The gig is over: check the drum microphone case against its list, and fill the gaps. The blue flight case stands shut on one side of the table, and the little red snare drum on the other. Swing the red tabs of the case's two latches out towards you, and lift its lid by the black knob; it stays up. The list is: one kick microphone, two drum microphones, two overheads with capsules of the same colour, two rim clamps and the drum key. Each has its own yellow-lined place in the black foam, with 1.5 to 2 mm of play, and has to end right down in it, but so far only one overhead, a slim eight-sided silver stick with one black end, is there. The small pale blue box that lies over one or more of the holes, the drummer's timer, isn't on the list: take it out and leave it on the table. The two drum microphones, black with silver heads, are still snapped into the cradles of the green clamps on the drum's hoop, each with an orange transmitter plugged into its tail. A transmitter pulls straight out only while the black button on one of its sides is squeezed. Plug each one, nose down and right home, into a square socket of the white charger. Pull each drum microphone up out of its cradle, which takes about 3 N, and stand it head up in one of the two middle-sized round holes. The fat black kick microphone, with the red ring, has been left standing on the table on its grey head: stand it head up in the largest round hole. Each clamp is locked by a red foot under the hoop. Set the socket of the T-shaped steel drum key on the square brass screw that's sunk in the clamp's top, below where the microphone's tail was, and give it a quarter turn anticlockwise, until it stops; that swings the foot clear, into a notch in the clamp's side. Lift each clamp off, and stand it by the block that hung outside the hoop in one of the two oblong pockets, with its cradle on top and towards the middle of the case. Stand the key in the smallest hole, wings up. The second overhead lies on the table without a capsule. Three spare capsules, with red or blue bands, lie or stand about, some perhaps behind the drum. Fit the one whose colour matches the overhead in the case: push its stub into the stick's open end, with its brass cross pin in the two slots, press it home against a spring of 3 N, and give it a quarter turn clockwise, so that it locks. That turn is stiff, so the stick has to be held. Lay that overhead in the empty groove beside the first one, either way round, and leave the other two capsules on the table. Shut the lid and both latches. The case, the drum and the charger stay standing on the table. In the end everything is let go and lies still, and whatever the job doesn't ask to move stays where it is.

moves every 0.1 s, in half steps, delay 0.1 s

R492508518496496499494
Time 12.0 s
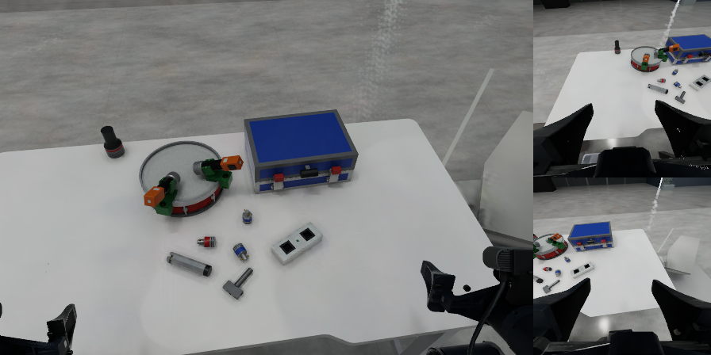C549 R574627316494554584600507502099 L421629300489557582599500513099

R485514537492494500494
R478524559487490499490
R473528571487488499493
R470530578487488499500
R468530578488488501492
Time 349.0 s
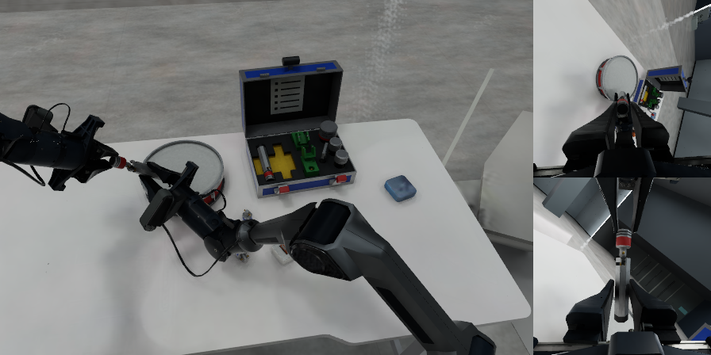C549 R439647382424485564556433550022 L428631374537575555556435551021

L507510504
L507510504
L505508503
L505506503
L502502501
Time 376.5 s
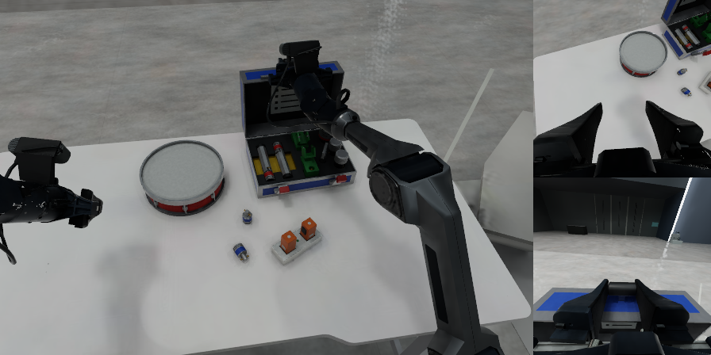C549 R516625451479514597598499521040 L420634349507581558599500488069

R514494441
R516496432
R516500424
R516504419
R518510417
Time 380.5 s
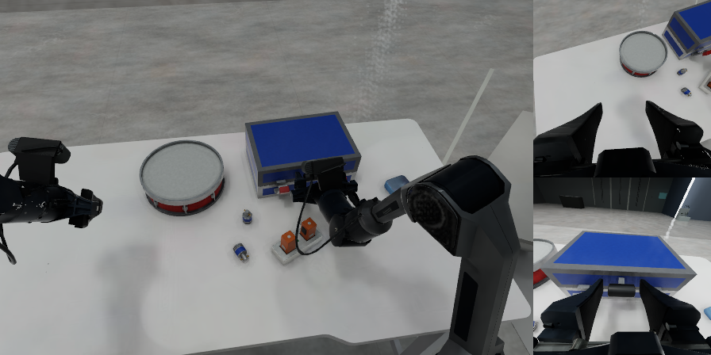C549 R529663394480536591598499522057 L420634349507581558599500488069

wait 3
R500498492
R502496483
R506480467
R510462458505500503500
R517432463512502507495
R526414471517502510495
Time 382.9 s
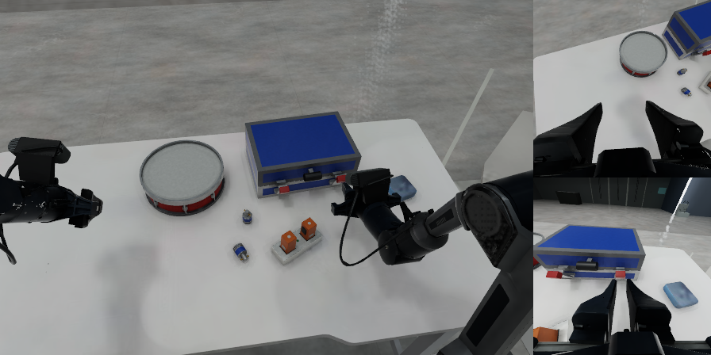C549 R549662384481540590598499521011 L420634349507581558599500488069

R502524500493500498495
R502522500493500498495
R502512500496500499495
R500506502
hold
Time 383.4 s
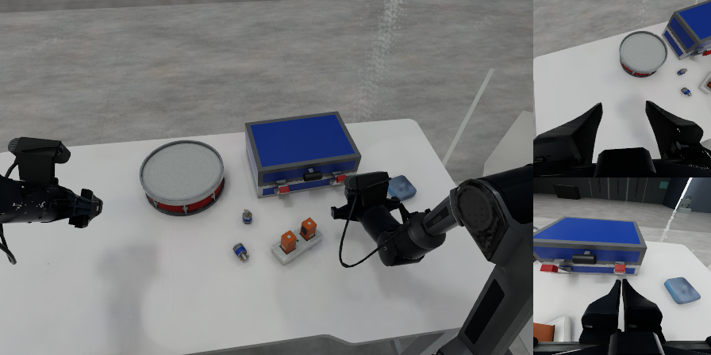C549 R550665384482543588598499521000 L420634349507581558599500488069

hold
R498502500500500500506
hold
hold
hold
hold
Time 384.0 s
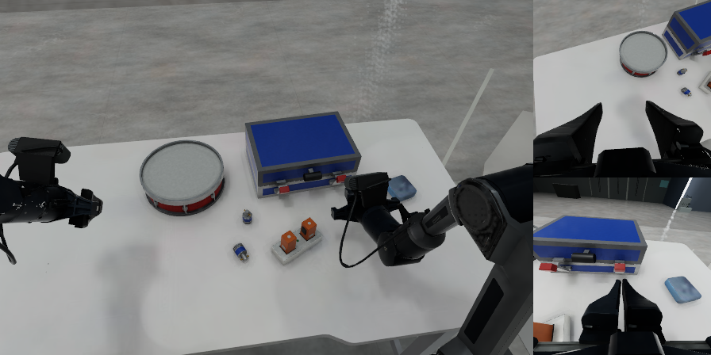C549 R550666383482543588598499521000 L420634349507581558599500488069

R496502507
R491506513
R488510524504498501500
R486512533505500503500
R490502540505500503500
R492490541
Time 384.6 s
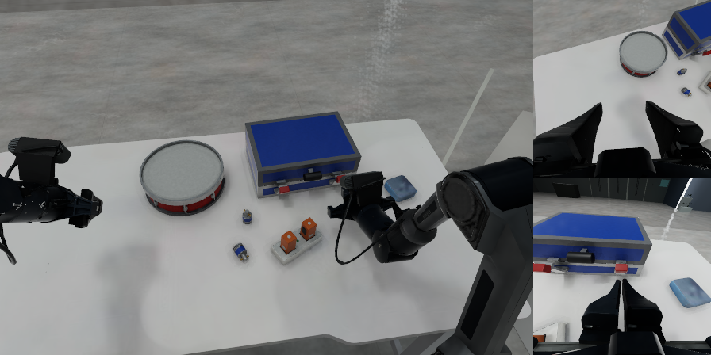C549 R548669387482543588598499521000 L420634349507581558599500488069

R492484539
R492486535
R495494528
R497500521
R499504513
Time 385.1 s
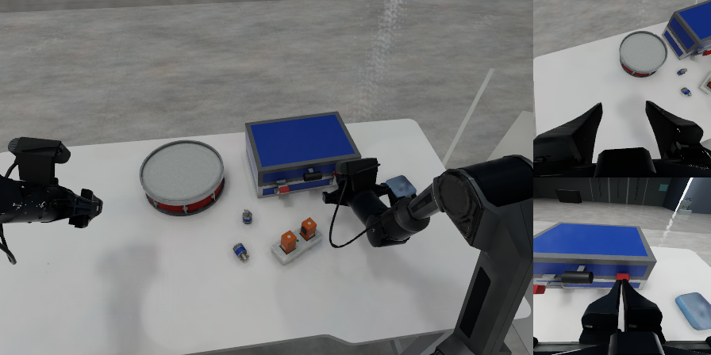C549 R546666394481541589598500521000 L420634349507581558599500488069

R501504510
R500504508
R500504508
R500502498
R499498490
R506490466
R511482439
R495482433495500497500
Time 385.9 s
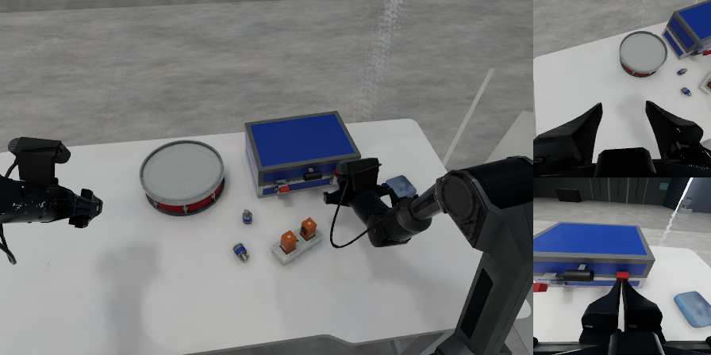C549 R547665392481542589598500521000 L420634349507581558599500488069

R474486439493500496500
R447498456488500495500
R433510466482502494500
R434512476482502494500
R431510481483502496500
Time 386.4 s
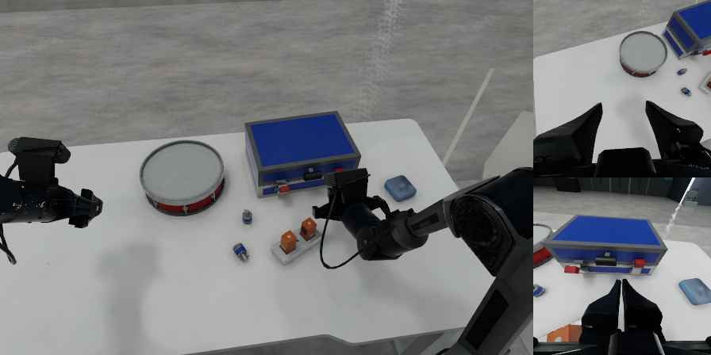C549 R538665382481549585598499522000 L420634349507581558599500488069

R425510480483500496500
R429512481483500496500
R427518480480500495500
R422520479478500493500
R435516480482498494500
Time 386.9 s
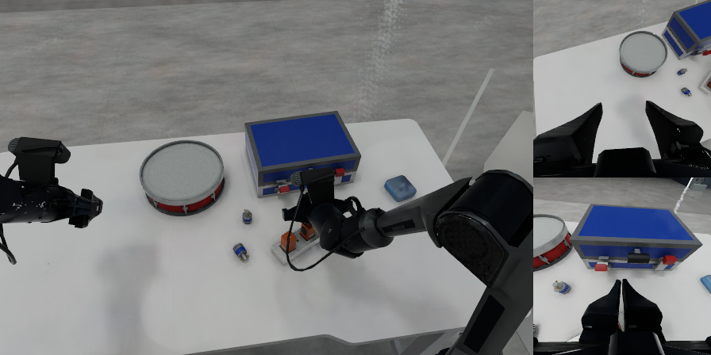C549 R523666378483558579598500520000 L420634349507581558599500488069

R454516489486498495500
R469514500491498498500
R480510518
R487506528
R490494534
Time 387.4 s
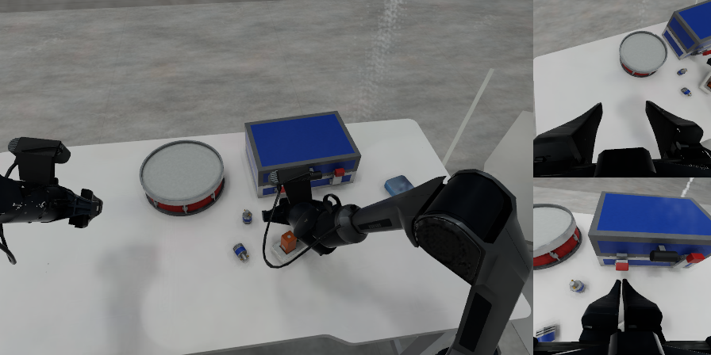C549 R514669378484564575598500521000 L420634349507581558599500488069

R494486534
R492482533
R492486533
R493492529
R493498522
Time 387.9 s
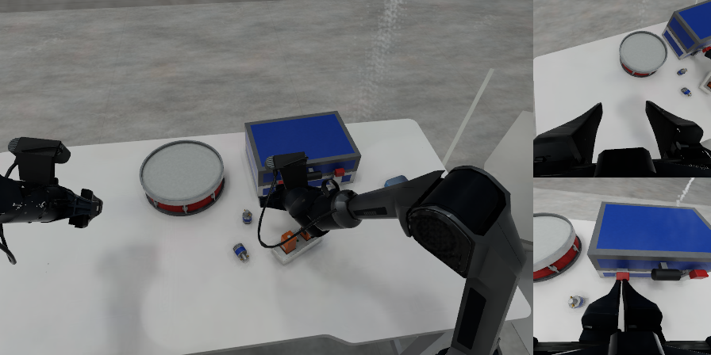C549 R512666386484564575598500521000 L420634349507581558599500488069

R497502513
R498504507
R498504507
R498504507
R498500499
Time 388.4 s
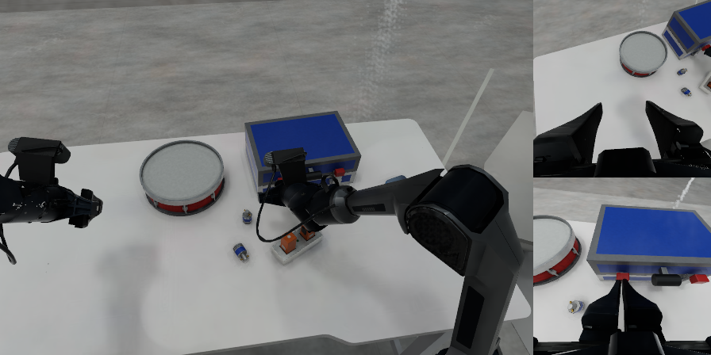C549 R512666387484564575598500521000 L420634349507581558599500488069

R498496492
R503482470
R507466447
R509454440498498500526
R510450444500498498526
R512452458500498498540
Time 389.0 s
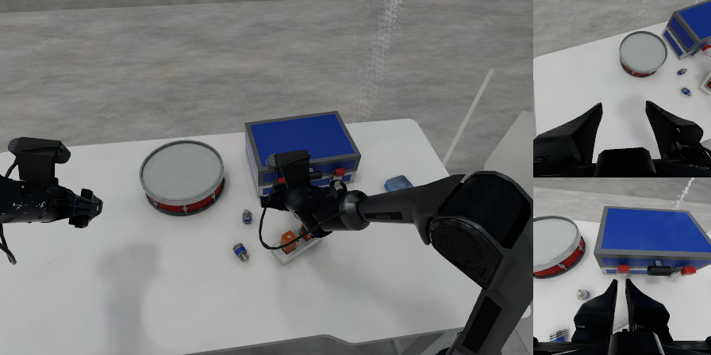C549 R513660379484565574598501521024 L420634349507581558599500488069

R510456466500500498537
R508466475500500498531
R507472480500498498514
R505482486501498498505
R502490491
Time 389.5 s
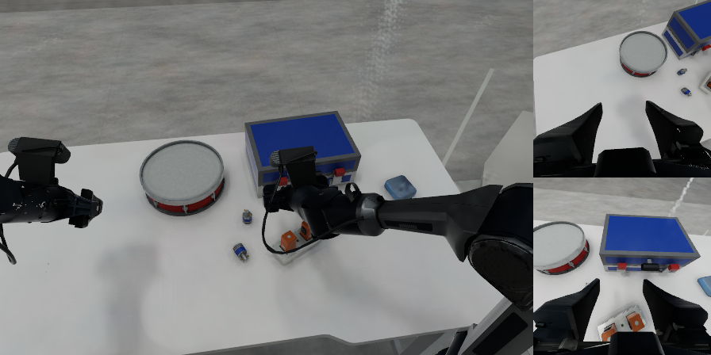C549 R514653375484565574598500521068 L420634349507581558599500488069

R502496493
R500496494
R500496494
R501496496
R501496498
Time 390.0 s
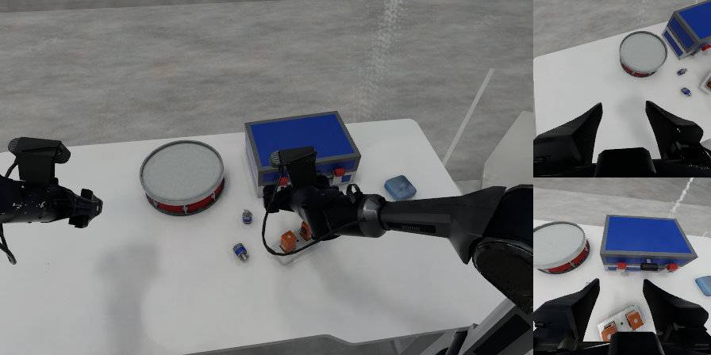C549 R514652374484565575598499521069 L420634349507581558599500488069

hold
hold
hold
hold
hold
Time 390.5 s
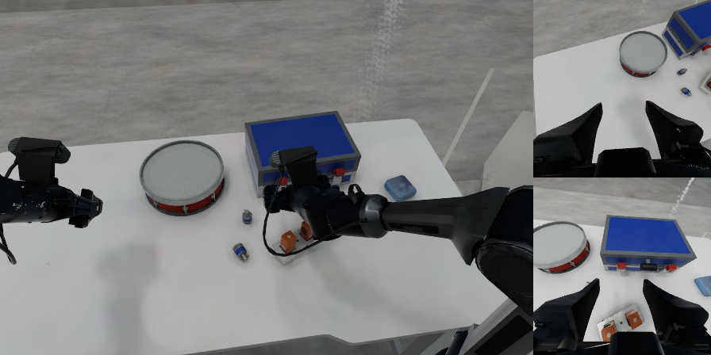C549 R515652374484565575598499521069 L420634349507581558599500488069

hold
hold
hold
hold
hold
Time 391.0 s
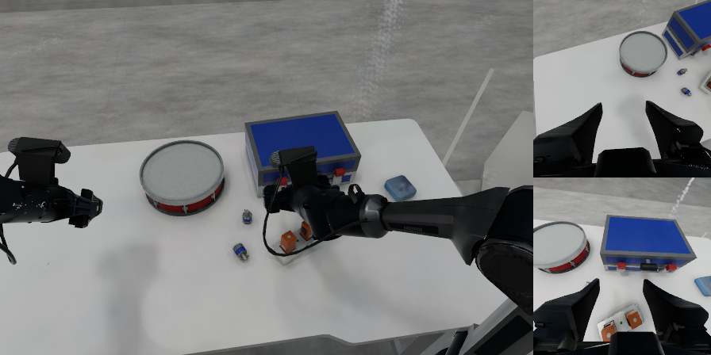C549 R515652374484565575598499521069 L420634349507581558599500488069

hold
hold
hold
hold
hold
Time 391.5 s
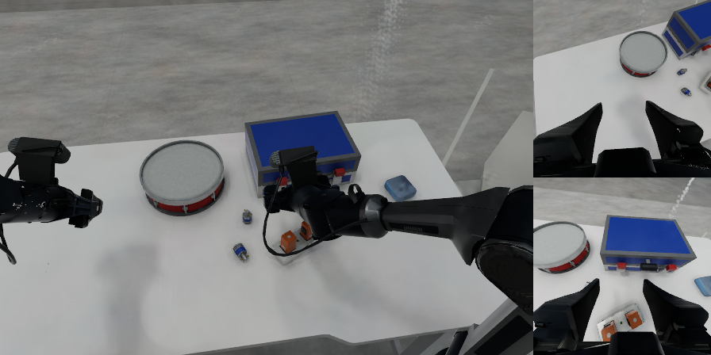C549 R515652374484565575598499521069 L420634349507581558599500488069

done
